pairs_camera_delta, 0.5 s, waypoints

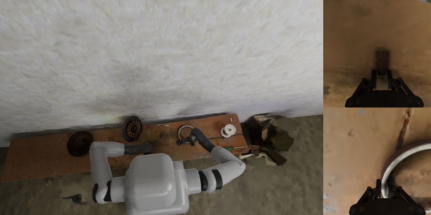R 250 305 1359, 2 39 92, -31 -87 38, 11. L -115 362 1343, -3 25 97, -95 29 -11, 18. Camera 1393, -1 -39 -92

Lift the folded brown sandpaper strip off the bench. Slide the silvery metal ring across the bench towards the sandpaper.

R: position x=-64 y=+28 z=-12 rotation rx=+0.1 ry=-0.4 rz=+0.0 grip=-11 | L: position x=-2 y=-10 z=-25 rotation rx=-1.2 ry=+3.1 rz=+6.9 grip=+15
